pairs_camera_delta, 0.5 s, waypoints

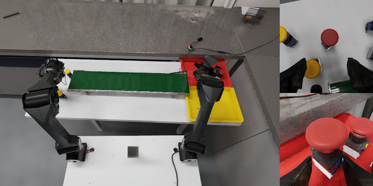R 467 -179 1079, 56 -35 76, 77 56 -31, 44. L -491 -59 918, -46 31 83, 25 -85 46, 56. Camera 896, 0 -50 -87

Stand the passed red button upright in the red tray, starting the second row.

R: position x=+9 y=-1 z=+19 rotation rx=-0.6 ry=+0.2 rz=-2.2 grip=-33 | L: position x=-33 y=-5 z=+16 rotation rx=-0.2 ry=-3.9 rz=+10.1 grip=+1
